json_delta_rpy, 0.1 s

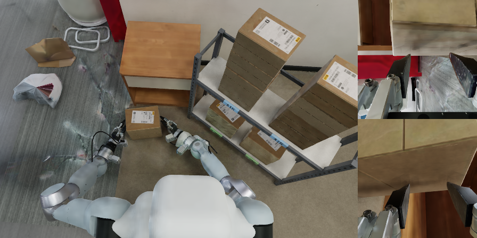R 536 128 155, 65 74 -15, 20 3 98, 47. L 503 344 156, 91 -35 -22, -24 -3 -97, 47. Camera 46 26 1519, 34 0 -94, 3 -100 1

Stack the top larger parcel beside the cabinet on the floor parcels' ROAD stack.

{"right": {"position": {"x": -0.1, "y": 3.4, "z": 0.7}, "grip": 0.47}, "left": {"position": {"x": 0.6, "y": -2.8, "z": 0.5}}}
